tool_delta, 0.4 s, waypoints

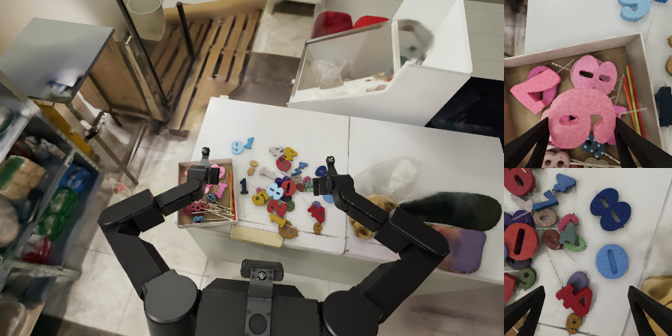R 301 1009 447, -2 94 34, 100 0 8, 85. L -172 1041 514, 4 89 45, 99 1 -11, 66. Camera 1140, 1 89 47, 100 -1 0

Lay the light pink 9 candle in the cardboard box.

R500500500501500500501 L452473529499499501493
